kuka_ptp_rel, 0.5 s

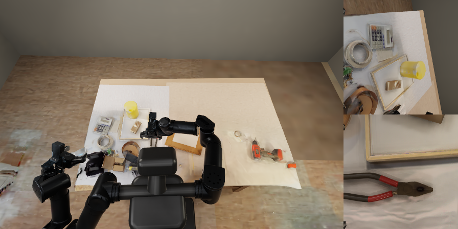R joints -72 -14 95 -83 -159 14 -73, 405 65 55, 1 10 -100, -7 -99 -10, 107. L joints 36 28 75 -152 26 75 -68, 254 440 277, 74 -30 -60, -38 -93 0, 107. Camera -138 -41 1308, 51 -3 -86, -4 -100 2

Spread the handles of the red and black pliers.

R: PTP_REL {A1 -1.79, A2 0.11, A3 2.83, A4 0.94, A5 -2.57, A6 -1.13, A7 -1.85}
